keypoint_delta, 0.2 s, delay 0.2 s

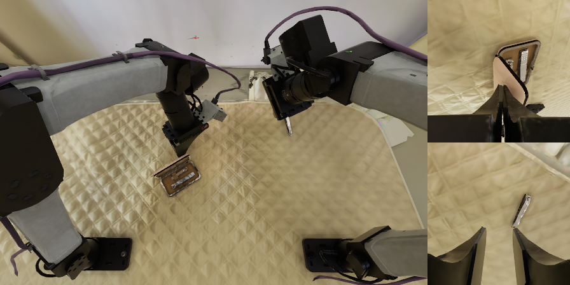R 173 444 290, -8 88 48, 91 -13 39, 30. L -96 489 186, 18 94 -30, 53 -35 -77, 0. Camera 547, -2 91 41, 100 2 0

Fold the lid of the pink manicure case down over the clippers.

R545535537520518460520530422 L521501434471520567469508569
